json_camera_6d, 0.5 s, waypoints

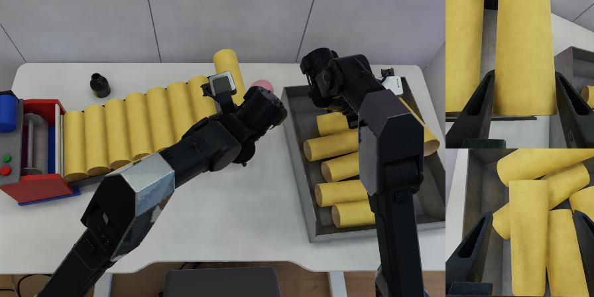R 344 -94 854, 75 7 66, 10 97 -21, 75. L 31 -88 801, 2 -45 89, 94 -30 -17, 54. Camera 863, 1 -47 -88
{"right": {"position": [0.344, -0.094, 0.854], "rotation": [0.651, -0.228, -0.724, 0.102, 0.972, -0.214], "gripper": 0.075}, "left": {"position": [0.031, -0.088, 0.801], "rotation": [-0.350, -0.839, -0.417, 0.937, -0.304, -0.175], "gripper": 0.054}}

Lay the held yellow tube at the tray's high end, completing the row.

{"right": {"position": [0.354, -0.091, 0.877], "rotation": [0.649, -0.234, -0.724, 0.106, 0.970, -0.218], "gripper": 0.076}, "left": {"position": [0.030, -0.073, 0.827], "rotation": [-0.353, -0.838, -0.417, 0.936, -0.307, -0.175], "gripper": 0.041}}
